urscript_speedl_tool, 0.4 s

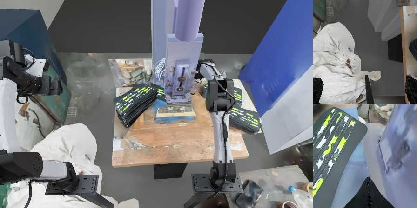R 107 817 725, -77 62 14, 11 -9 99, 0. L -406 552 446, -1 89 46, 100 -1 4, 94. Camera 853, 0 82 57, 100 0 0

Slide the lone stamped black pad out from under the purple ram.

speedl(in_tool([0.000, 0.001, 0.001, -0.01, 0.00, 0.02]), a=5) # right
rq_move(255) # right
speedl(in_tool([0.000, 0.000, 0.000, 0.00, 0.00, 0.00]), a=5) # left
rq_move(0) # left
